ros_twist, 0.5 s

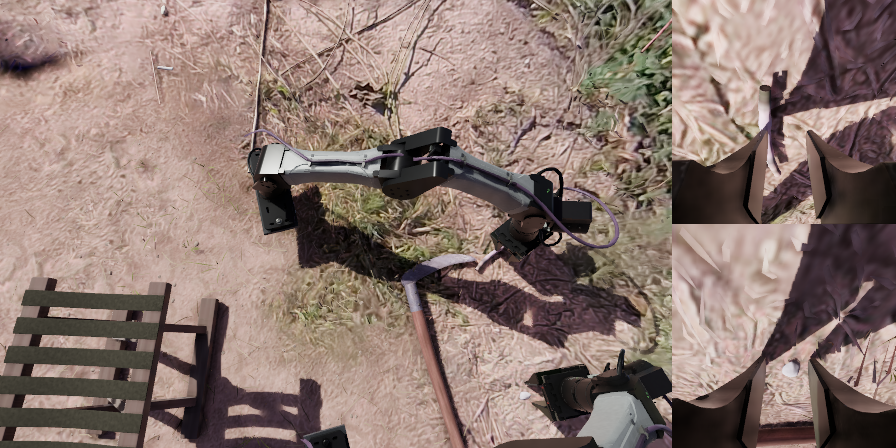R 455 -261 26, 7 -5 -100, -7 -100 4, 36. L 514 47 30, 29 -12 -95, 33 -92 22, 33. Camera 58 -67 881, 8 32 -95, 97 -24 0

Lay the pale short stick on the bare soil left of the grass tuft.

right_twist: {linear: {x: 0.001, y: 0.001, z: 0.001}, angular: {x: 0.00, y: 0.00, z: 0.01}}
right_gripper: {position: 0.035}
left_twist: {linear: {x: 0.004, y: 0.004, z: 0.003}, angular: {x: 0.00, y: -0.01, z: 0.01}}
left_gripper: {position: 0.033}
